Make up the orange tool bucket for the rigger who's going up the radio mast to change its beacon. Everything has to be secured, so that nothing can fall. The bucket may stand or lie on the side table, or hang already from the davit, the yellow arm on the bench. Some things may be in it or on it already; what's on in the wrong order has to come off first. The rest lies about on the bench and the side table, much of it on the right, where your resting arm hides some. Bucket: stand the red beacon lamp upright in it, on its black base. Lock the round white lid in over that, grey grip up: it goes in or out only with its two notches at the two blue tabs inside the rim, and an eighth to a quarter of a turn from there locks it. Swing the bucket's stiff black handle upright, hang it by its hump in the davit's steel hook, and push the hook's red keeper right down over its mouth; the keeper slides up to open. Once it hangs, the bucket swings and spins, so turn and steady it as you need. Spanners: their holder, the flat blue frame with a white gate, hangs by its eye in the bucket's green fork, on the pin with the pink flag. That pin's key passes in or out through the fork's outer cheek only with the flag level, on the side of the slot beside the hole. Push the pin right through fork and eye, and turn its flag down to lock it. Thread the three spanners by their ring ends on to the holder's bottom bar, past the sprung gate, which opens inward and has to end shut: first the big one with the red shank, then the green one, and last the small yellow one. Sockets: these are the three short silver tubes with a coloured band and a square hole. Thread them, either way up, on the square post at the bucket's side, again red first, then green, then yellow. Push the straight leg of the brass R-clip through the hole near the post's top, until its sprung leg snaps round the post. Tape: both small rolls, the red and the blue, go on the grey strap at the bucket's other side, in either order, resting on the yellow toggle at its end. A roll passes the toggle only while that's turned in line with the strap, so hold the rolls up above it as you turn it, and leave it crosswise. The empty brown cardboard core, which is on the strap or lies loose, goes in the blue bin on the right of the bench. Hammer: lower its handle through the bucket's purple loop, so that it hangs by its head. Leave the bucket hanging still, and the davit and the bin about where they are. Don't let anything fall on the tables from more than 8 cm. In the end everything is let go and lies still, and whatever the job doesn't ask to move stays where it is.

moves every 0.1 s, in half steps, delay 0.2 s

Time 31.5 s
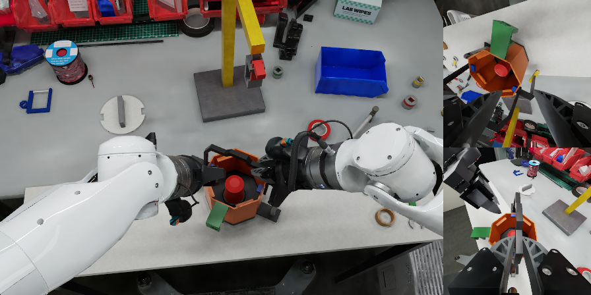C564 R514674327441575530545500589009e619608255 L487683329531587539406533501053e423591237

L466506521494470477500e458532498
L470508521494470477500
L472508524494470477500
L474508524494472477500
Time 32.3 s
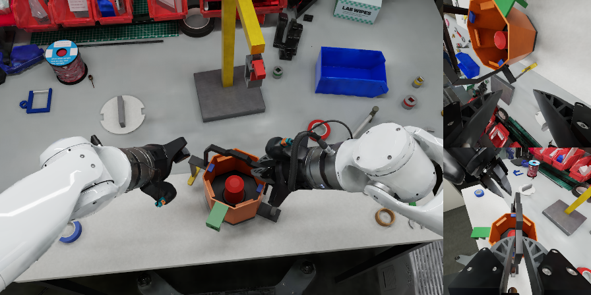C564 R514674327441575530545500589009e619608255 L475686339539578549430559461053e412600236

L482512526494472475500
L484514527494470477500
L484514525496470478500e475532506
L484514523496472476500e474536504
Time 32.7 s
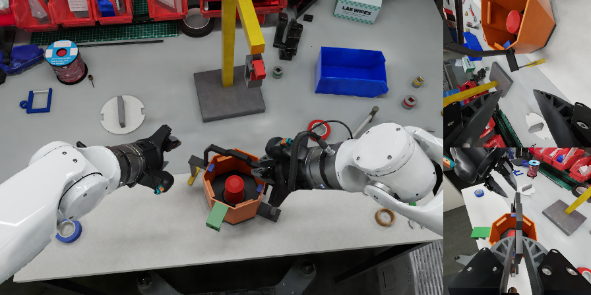C564 R514674327441575530545500589009e619608255 L472688345541573555451568446053e409604238

R498500500 L486512523494472473500
R498500498502500500491 L482514524494470475500
R497500494 L482514524496470478500
R495500491504500498491e497490490 L482516522496472478500
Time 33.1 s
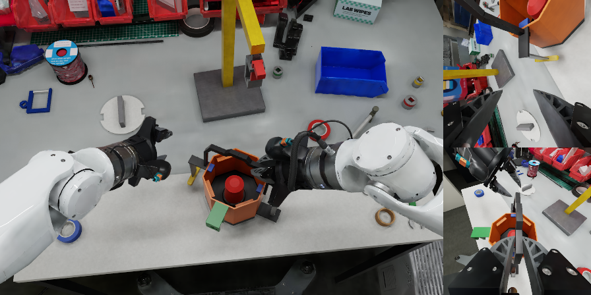C564 R514674327442575530546500589009e618607255 L468690351540568562476573436053e405610238

R495500490e497490490 L482516520496472476500
R497500490504500498491 L480514522496470476500
R497502490 L482514522496470476500
R495500488504498498491 L482514520496472476500
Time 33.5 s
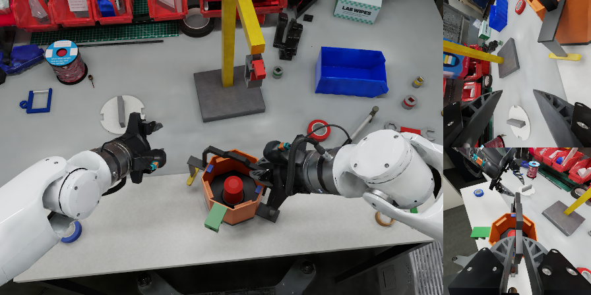C564 R514674326442575533546497589009e618607254 L464692356537562569503573432053e402614239

R497500492 L480516520494472477500
R499500494 L478514522494470477500
R498500496 L480514520496470478500e487534507
L480516518496472476500e488534505
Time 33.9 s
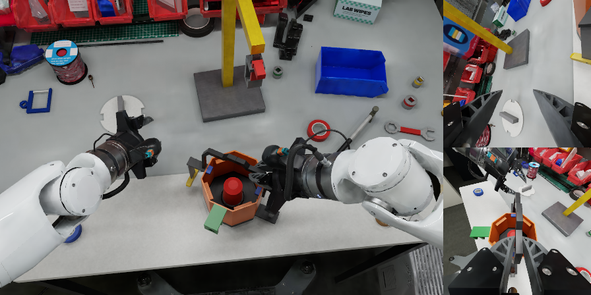C564 R513674325443575534546495589009e618606253 L459694362530558576533568435053e400620241

L480520516496472476500
L474518518496470478500
L478516518494470477500
L476518518494470477500
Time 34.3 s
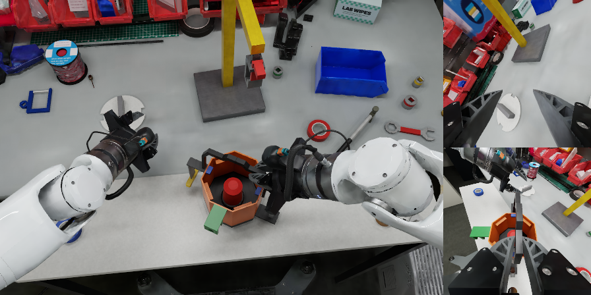C564 R513674325443575534545495589009e618606253 L455696366524555580554561442053e399624242

L478518516496472478500
L479518514496472478500
L479516514496472478500
L476516516496470478500
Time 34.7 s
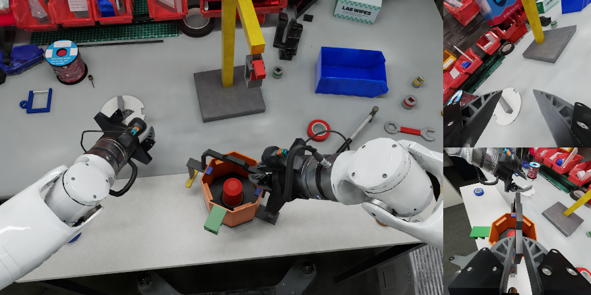C564 R513674325443575533545495589009e618606253 L450698370516553583575548455053e399626245

L479516514496470478500
L481516514496472480500
L481516514496472480500
L481514514496472480500
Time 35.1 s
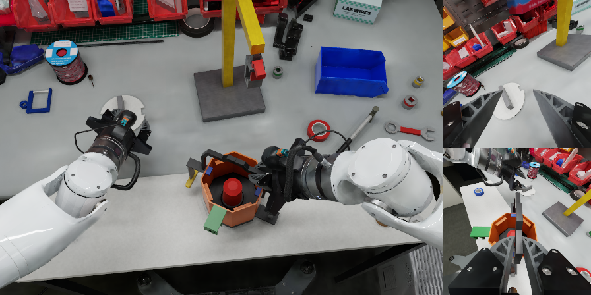C564 R513674325443575533545495589009e618606253 L444700373505553585590534473053e399628248

L481514512494472479500
L479514512496472478500e502512518
L489510507499484488500e501512510
L490514503497486490500
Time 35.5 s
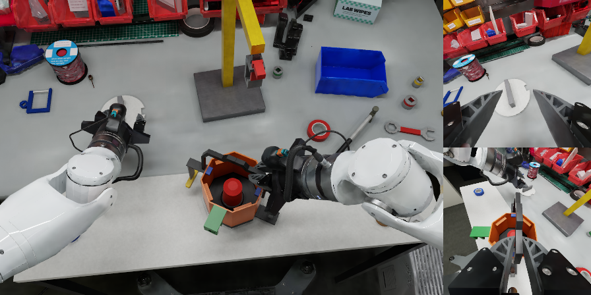C564 R513674325443575533545495589009e619606253 L439702377496555584598517494053e400629252

L487510507497482486500
L489506507497484488500
L496506504497492494500
L495504506499492494500
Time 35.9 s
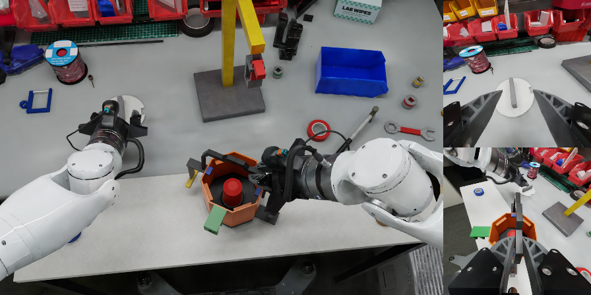C564 R513674325443575533545495589009e619606253 L437703378491557582599509504053e401630254

L491504505499486490500
L491506505497484488500
L493506505497486490500
L498504504498494496500
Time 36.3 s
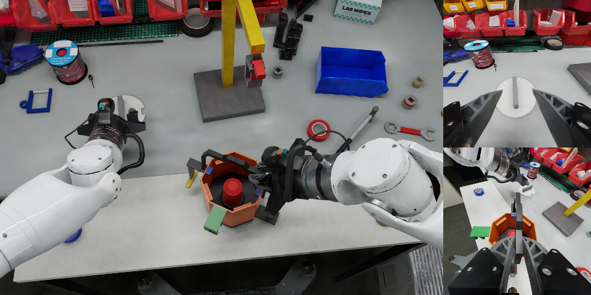C564 R513674325443575533545495589009e619606253 L434704379488558580599503513053e401630256

L502504500
hold
hold
hold
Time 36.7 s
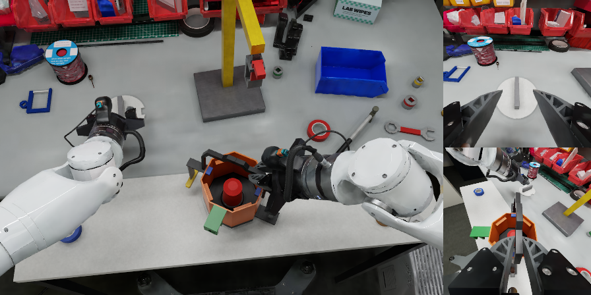C564 R513674325443575533545495589009e619606253 L434704379486559580599501516053e402631257

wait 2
L502524504500500498479
L499542508500500498479
L495550506498498500489
L498540504
L502528504
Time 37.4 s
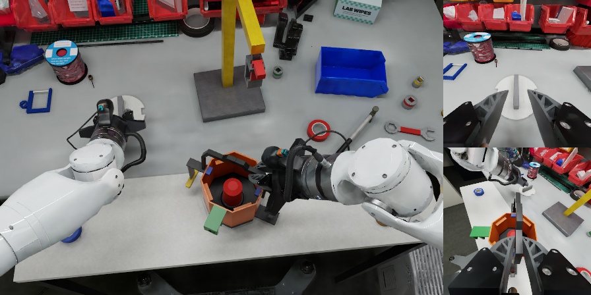C564 R513674325443575533545495589009e619606253 L433711381486559580599500517032e403632259

L500522502
L500518500
L500518500
L500516500
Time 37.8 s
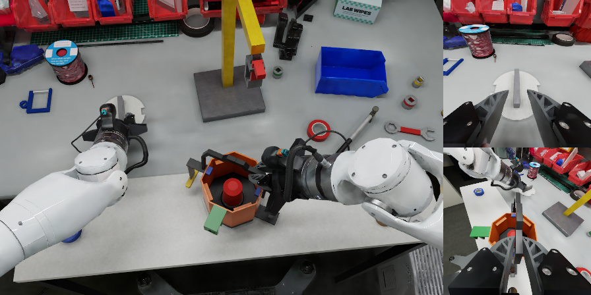C564 R513674325443575533545495589009e619606253 L433715381486559579599500517032e404633261

L500516500
L500516500
L500514500
L500508500
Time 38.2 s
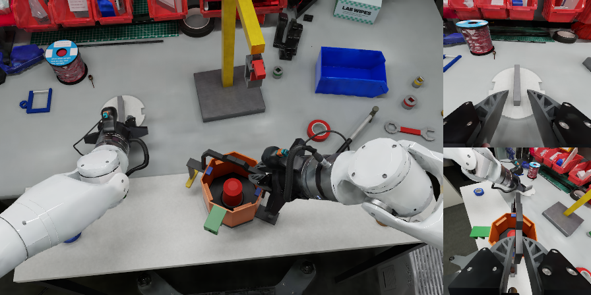C564 R513674325443575533545495589009e619606253 L433718381486559579599500517032e404634262

hold
hold
hold
L500500500490500499500
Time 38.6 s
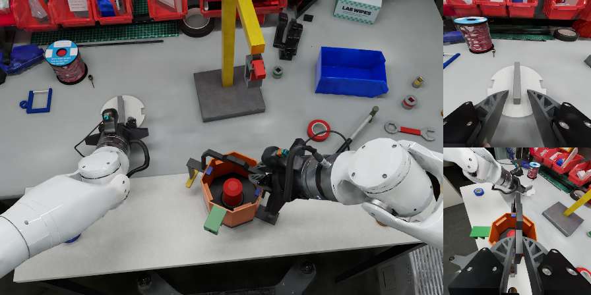C564 R513674325443575533545495589009e619606253 L433719381486561578599500517032e405634263

L500500498478500496500
L502494500474500496500
L502494500474500496500
L502494502474500496500
L502494502474500496500
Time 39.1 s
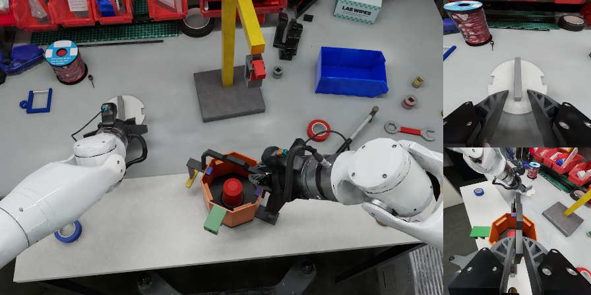C564 R513674325443575533545495589009e619606253 L433720380488573567599500517032e407632265

L504494504486500499500
L503494506
hold
hold
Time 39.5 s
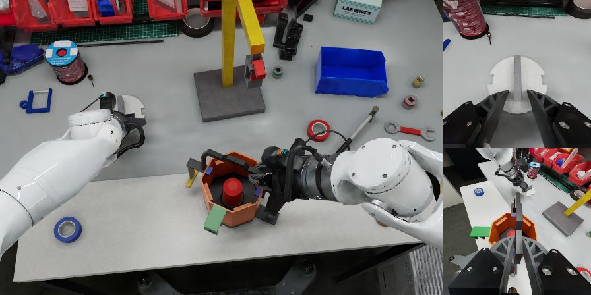C564 R513674325443575533545495589009e619606253 L434719380490581558599501517032e410629268

hold
L500498498500500500468
L500498500500500500468
L500498500500500500483
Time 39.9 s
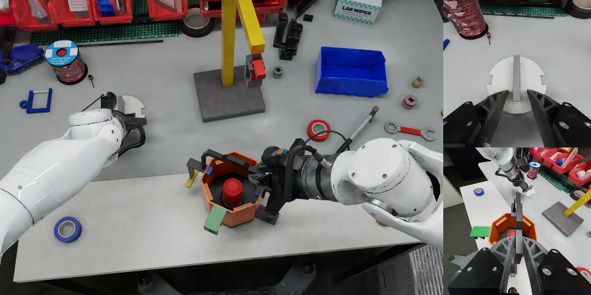C564 R513674325443575533545495589009e619606253 L434719380490581558599501517017e410629268

L498500500500500500489
L498500500500500500489
L500498500500500500489
L500476500
L500456500
L509436489502512498490
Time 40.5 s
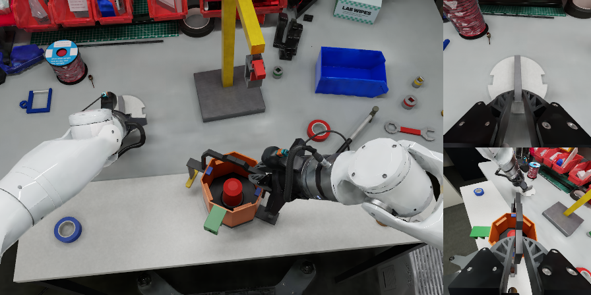C564 R513674325443575533545495589009e619606253 L434719379489581557599501516012e409628267

L519434470502524498490
L522440458504528498490
L524450452502530498490
L513470469502518498490
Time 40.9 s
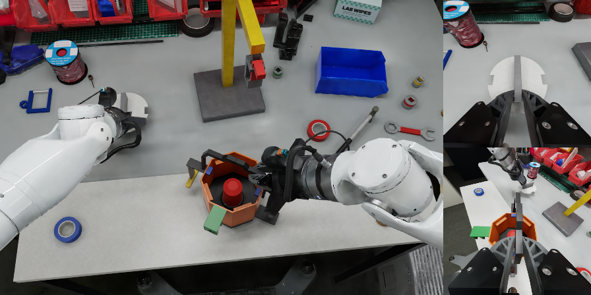C564 R513674325443575533545495589009e619606253 L438708374498581558600501501012e406626261

L511468471504516496490
L524466454500526498490
L517468465502518498490
L517466467504518498490
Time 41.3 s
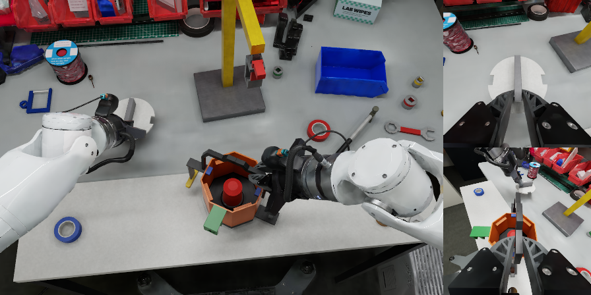C564 R513674325443575533545495589009e619606253 L443702365509582557599500483012e401627252

L525464450502526498490
L520464460502520496490
L518462461502518496490
L523462450502524498490
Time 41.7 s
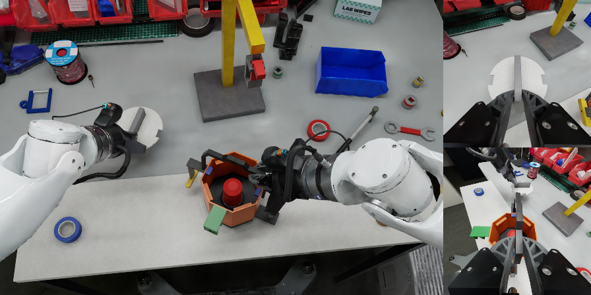C564 R513674325443575533545495589009e619606253 L448696355520582554594500466012e397629243

L522462456504522498490
L518462455504520498490e491506461
L523460448502522498490e492506459
L520454454504522498490
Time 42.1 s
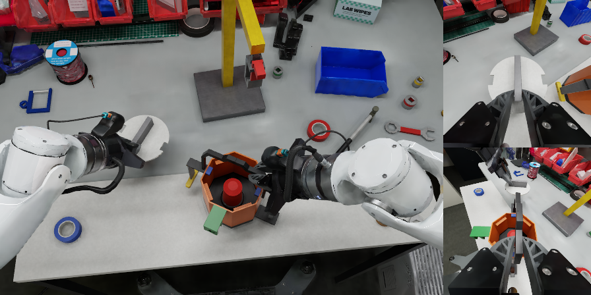C564 R513674325443575533545495589009e619606253 L453690344529582550587499451012e395632236

L522458454506522497490
L523466446504524496490
L523464448504522498490
L525466448506522501490
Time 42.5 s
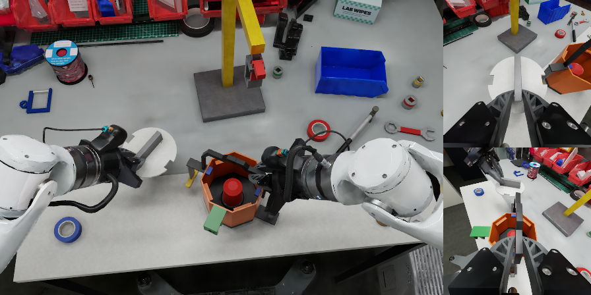C564 R513674325443575533545495589009e619606253 L457686334538581545578498438012e394634231

L529472444506526501490
L529480450504522500490
L530492453504520498490
L537502447504522500490
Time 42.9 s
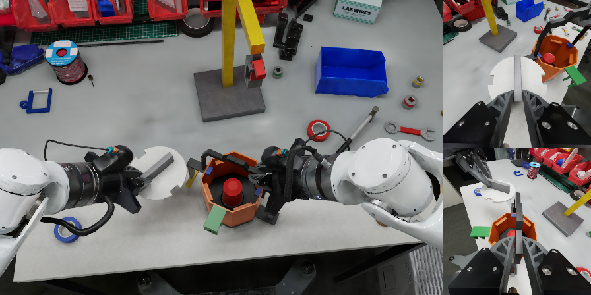C564 R513674325443575533545495589009e619606253 L462682322544581539567499426012e393636225

L534502455504518498490
L543498474504506498490
L551488495506498499490
L545500492502498502490e510440497
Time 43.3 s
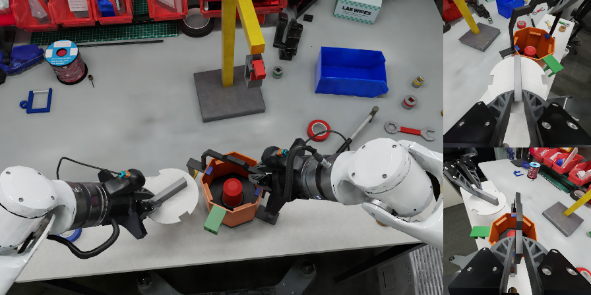C564 R513674325443575533545495589009e619606253 L471683313549580536559500419012e393637223

L523512492e510448495
L517510493500498504490
L520502498
L523504494500498500490e516448495
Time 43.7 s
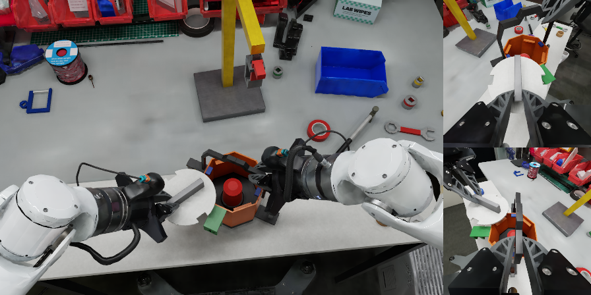C564 R513674325443575533545495589009e619606253 L477684312547580537561501420012e395629222

L516506495e521440492
L508502497
L510500499
L514502497500498502490e520454496
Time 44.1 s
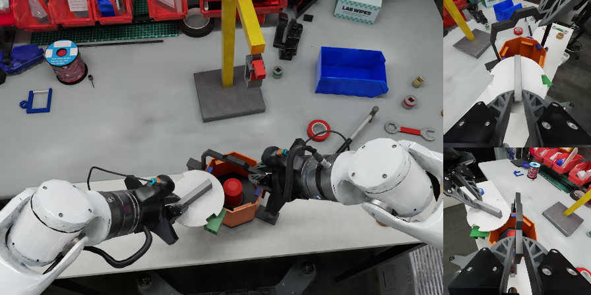C564 R513674325443575533545495589009e619606253 L480684312547580537562500421012e398622221

L514504497e527446494
L502506498
hold
hold
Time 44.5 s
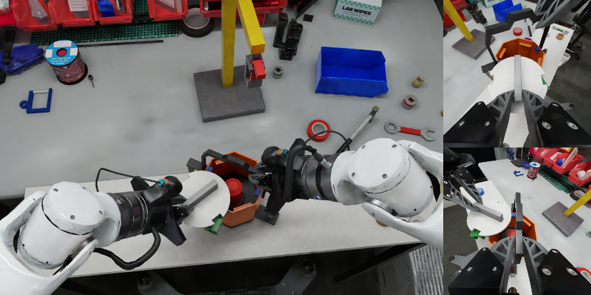C564 R513674325443575533545495589009e619606253 L483685311546580538562501422012e400615221

hold
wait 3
L514500501500492500490
L526500504500484500490
L536506503498478502490
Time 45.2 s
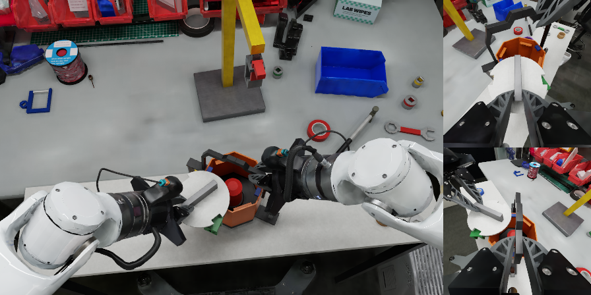C564 R513674325443575533545495589009e619606253 L484684312546580539565501424012e403612221

L542510504498474502490e561416519
L544514504495472506490e576408523
L536516505495472508490
L520514502497484506490
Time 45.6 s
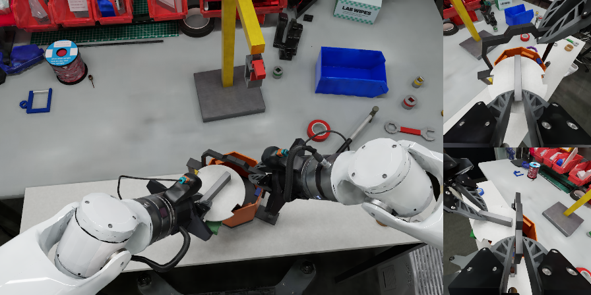C564 R513674325443575533545495589009e619606253 L494684314539579547578499438012e411601224

L512514505497488506490
L517504516500484502490
L517504514500484502490
L513504511498488504490
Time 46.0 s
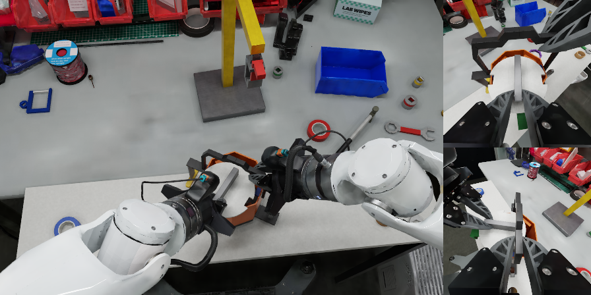C564 R513674325443575533545495589009e619606253 L499685316531580551586499449012e421591228

L505504507498494504490
L503502508
L505500510502496500490
L509500515
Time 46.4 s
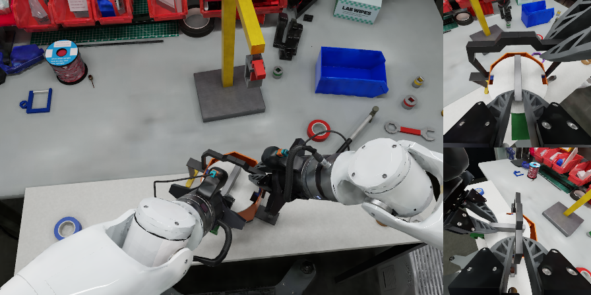C564 R513674325443575533545495589009e619606253 L500686317527581551589500453012e428587231

L509502513500496500490
L507500511
L503500506e497504514
Le493506509
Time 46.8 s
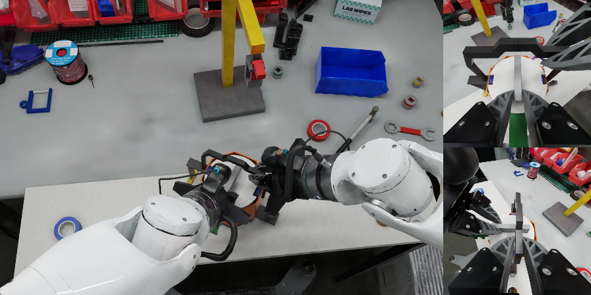C564 R513674325443575533545495589009e619606253 L502686320526581553590500456012e430586234

hold
hold
hold
L502498502506498499490
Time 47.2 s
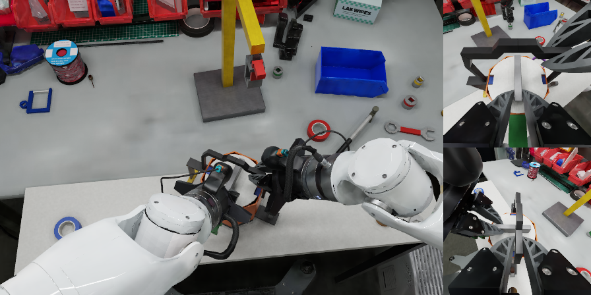C564 R513674325443575533545495589009e619606253 L502686320525581553590500456012e429586235

L502502504512498497490
L500508498510500497490
L498508496508500497490
L498506496e477514506
L496506496e477514508
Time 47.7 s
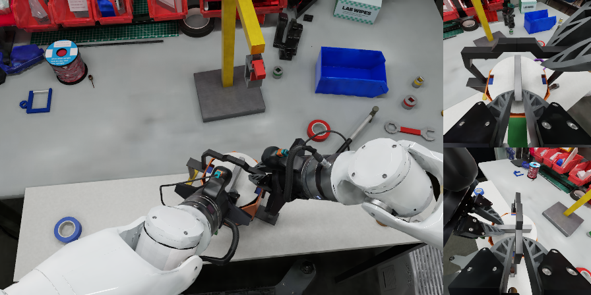C564 R513674325443575533545495589009e619606253 L502687321527576560590502457012e428587235

L500506496496500500490
L500506498492500501490
L502506502490500503490
L504510502488500505490
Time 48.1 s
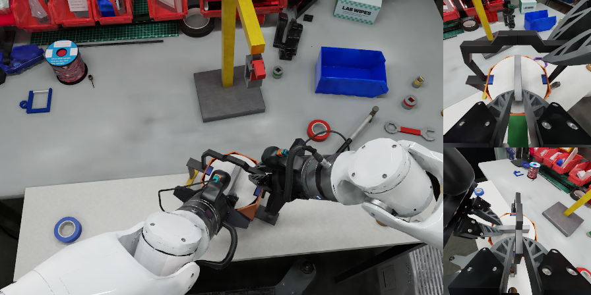C564 R513674325443575533545495589009e619606253 L502688320526577558590501457012e427588236

L502512502492500503490
L502512502e494508520
L500508500e491508513
hold
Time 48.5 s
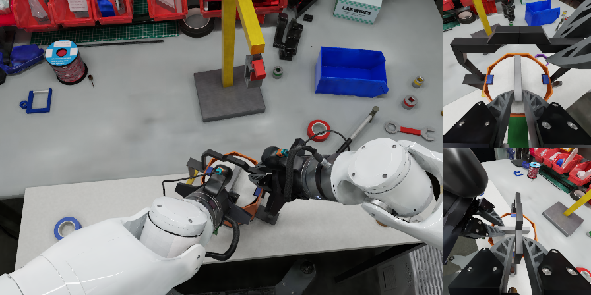C564 R513674325443575533545495589009e619606253 L502690320524581553590501457012e428588239

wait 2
R498500498
R496500496502500498491
R497500494504500498491
R497500492504500498491
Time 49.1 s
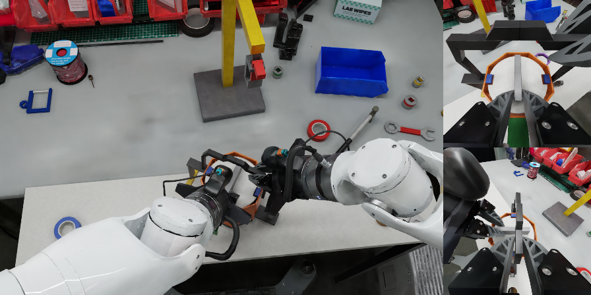C564 R513674324443575534546494589009e619606253 L502690321525581553590501457012e427588240

R495500490504500498491
R495500490 Le489510507
R495500491 L498500500500510500490e475518508
R497500494 L498502502500518500490
